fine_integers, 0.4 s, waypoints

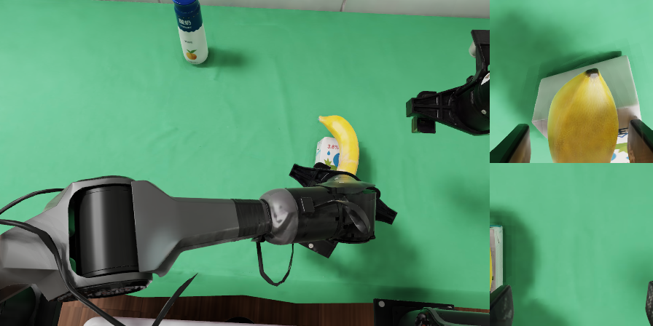R 281 -314 181, 19 -1 -98, 1 -100 1, 79. L 216 -185 59, 42 -16 -89, 39 92 2, 56. Camera 5 -42 695, 36 2 -93, 7 -100 0
28137,-31434,18101,31185,168,3062,7920,21565,-18522,5875,5451,26269,-998,5553

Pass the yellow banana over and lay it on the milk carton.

28141,-31432,18106,31186,168,3063,7966,20120,-17852,9471,5264,25850,-1054,7484
